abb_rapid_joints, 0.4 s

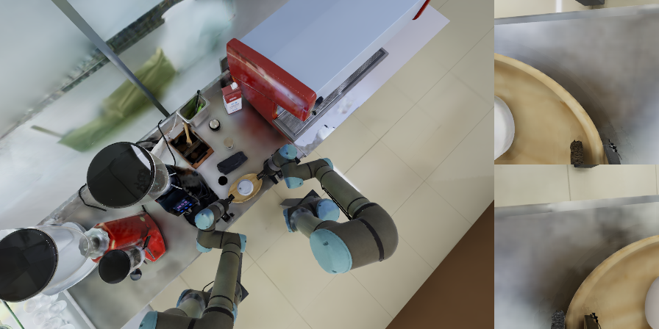R joints 63 -95 147 -131 -64 -23, 344 -226 46, 5 47 -88, 10 88 47, 15. L joints 39 -74 133 -169 -105 -55, 363 -15 47, 1 -41 -91, -3 91 -41, 16. Camera 297 -80 1177, 13 -12 -98, -67 -74 0
T_ROB_R: MoveAbsJ [62.6,-95.5,146.5,-130.9,-64.3,-22.7], vmax, fine, tool0;
T_ROB_R: g_MoveTo 15.5;
T_ROB_L: MoveAbsJ [38.9,-74.3,133.3,-169.1,-104.6,-54.8], vmax, fine, tool0;
T_ROB_L: g_MoveTo 15.5;

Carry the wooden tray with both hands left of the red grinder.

T_ROB_R: MoveAbsJ [63.1,-97.3,146.0,-128.6,-64.2,-22.6], vmax, fine, tool0;
T_ROB_R: g_MoveTo 0.0;
T_ROB_L: MoveAbsJ [38.9,-76.2,133.5,-167.5,-104.6,-54.9], vmax, fine, tool0;
T_ROB_L: g_MoveTo 0.0;
